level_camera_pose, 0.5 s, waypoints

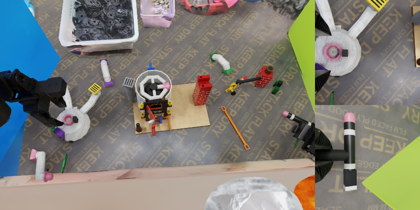R 542 856 287, 25 87 42, 86 0 -51, 21. L -332 764 317, 26 97 0, 3 -1 -100, 61. Camera 873, 0 91 42, 100 0 0
R636714322525587542586500449021 L417691329526597500503499400061

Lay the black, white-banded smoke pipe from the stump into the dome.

R607689328517587546594500466000 L417691329526597500503499400062
